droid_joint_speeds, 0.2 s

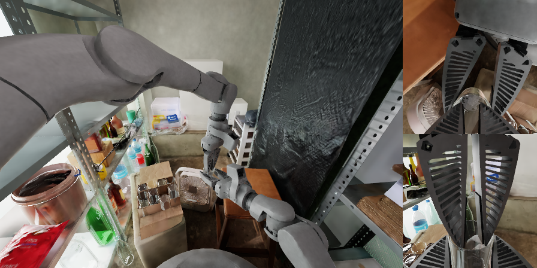R joints -70 -11 -10 -132 11 -39 14, 532 -5 132, 80 53 -29, 51 -85 -14, 56. L joints -63 -6 134 -58 -45 2 -75, 529 -11 158, -6 11 -99, -72 68 12, 20. Base. Camera 38 25 621, 86 0 -50, 0 -100 0

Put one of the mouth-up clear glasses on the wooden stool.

[0.15, -0.10, -0.04, 0.01, 0.14, -0.02, 0.31, 0.64, 0.31, -0.22, -0.03, 0.31, 0.07, 0.02, 0.06, 0.86, 0.000, 0.000, 0.00]
